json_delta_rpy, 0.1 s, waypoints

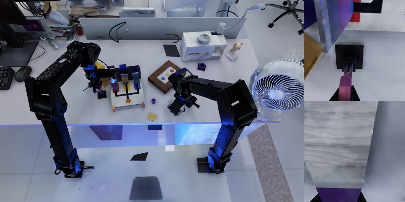R 326 -220 15, 26 -27 -93, 71 70 0, 32. L 377 230 85, -1 0 -100, -99 -16 0, 10. Camera -121 -16 832, 48 -2 -88, -3 -100 1

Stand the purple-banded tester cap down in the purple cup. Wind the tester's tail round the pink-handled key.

{"right": {"position": {"x": -0.4, "y": 0.0, "z": 0.3}, "rotation": {"roll": 0.3, "pitch": 0.0, "yaw": -0.4}, "grip": 0.29}, "left": {"position": {"x": 0.0, "y": 0.0, "z": 16.1}, "rotation": {"roll": -0.2, "pitch": 0.2, "yaw": 0.0}, "grip": 0.03}}
